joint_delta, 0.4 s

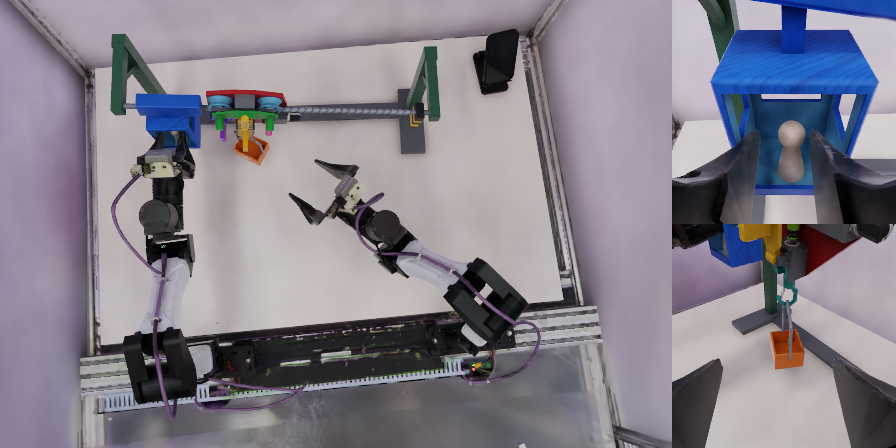R joints 42 99 45 64 -6 0, 357 41 234, 66 73 18, 75 -67 0, 86. L joints 2 83 44 48 5 -1, 464 305 280, 99 -6 13, -6 -100 0, 36. Camera 40 21 1391, 19 -3 -98, -10 -99 1

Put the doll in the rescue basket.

R500500500498500500499 L493512504517496504499
